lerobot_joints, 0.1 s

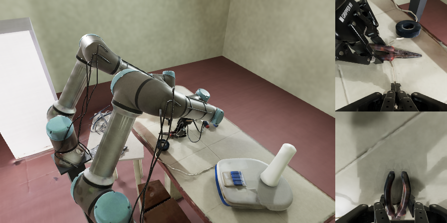R joints 99 -54 89 -108 -70 -132, 551 47 19, -33 29 -90, -67 -75 0, 45. L joints 77 -55 93 -114 -119 298, 576 141 22, -33 -42 -85, -79 61 0, 3. Camera -110 -687 914, 51 62 -60, 78 -63 0
{"right_j1.pos": 99.1, "right_j2.pos": -53.7, "right_j3.pos": 89.0, "right_j4.pos": -108.2, "right_j5.pos": -70.1, "right_j6.pos": -131.9, "right_grip.pos": 51, "left_j1.pos": 76.7, "left_j2.pos": -54.5, "left_j3.pos": 93.3, "left_j4.pos": -114.3, "left_j5.pos": -118.7, "left_j6.pos": 298.4, "left_grip.pos": 3}

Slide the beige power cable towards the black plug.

{"right_j1.pos": 99.1, "right_j2.pos": -53.7, "right_j3.pos": 88.8, "right_j4.pos": -108.0, "right_j5.pos": -70.1, "right_j6.pos": -131.9, "right_grip.pos": 5, "left_j1.pos": 76.7, "left_j2.pos": -54.5, "left_j3.pos": 93.3, "left_j4.pos": -114.3, "left_j5.pos": -118.7, "left_j6.pos": 298.4, "left_grip.pos": 0}
